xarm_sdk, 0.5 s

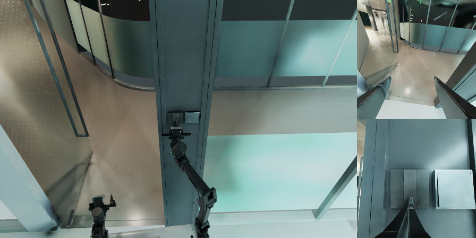R 411 -184 577, 87 -7 48, -7 -100 0, 0. L 244 303 132, 99 -1 -12, 0 -99 11, 88. Camera -656 -70 1510, 76 -9 -64, -12 -99 0
right.set_servo_cartesian([410.6, -184.0, 576.7, -0.3, -61.1, 175.9])
right.set_gripper_position(0)
left.set_servo_cartesian([243.9, 303.0, 131.7, 137.7, -80.9, 42.0])
left.set_gripper_position(850)

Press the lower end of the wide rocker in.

right.set_servo_cartesian([386.2, -219.9, 578.0, 0.5, -62.6, 174.5])
left.set_servo_cartesian([243.9, 303.0, 131.8, 137.7, -80.9, 42.0])
